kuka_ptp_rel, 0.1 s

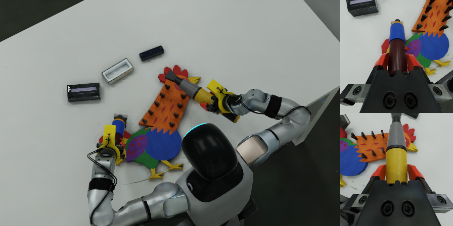R joints -9 -75 -3 -40 107 53 -34, 257 -166 94, 65 25 -72, 36 -93 0, 48. L joints -63 96 -51 -24 -95 53 -4, 279 171 102, 48 -36 -80, -60 -80 0, 40. Camera -291 317 1672, 33 -21 -92, -53 -85 0

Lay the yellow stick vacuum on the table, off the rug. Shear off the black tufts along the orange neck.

R: PTP_REL {A1 -4.51, A2 -0.68, A3 2.39, A4 1.06, A5 -1.15, A6 2.99, A7 4.08}
R: GRIP(3.1)
L: PTP_REL {A1 -2.96, A2 -1.41, A3 -0.15, A4 0.72, A5 5.53, A6 4.24, A7 -6.99}
L: GRIP(0.0)
